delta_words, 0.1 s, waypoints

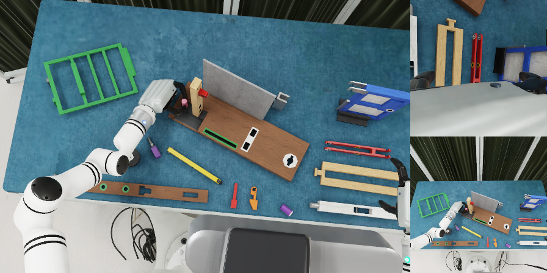R 442 923 88, -25 81 54, 7 -54 84, 103, tips -7 43 132, -7 162 139, -15 90 84, -33 89 79, -52 94 76. L -58 1071 329, 69 72 -9, 11 3 99, 14, tips -7 74 133, -5 113 140, 6 84 87, 23 85 82, 42 91 79. Camera 1118, 0 98 21, 100 0 0

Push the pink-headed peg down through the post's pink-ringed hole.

R open 1t500500500i500500500 L down 7 tipaway 0 close 14t500500500i500500500
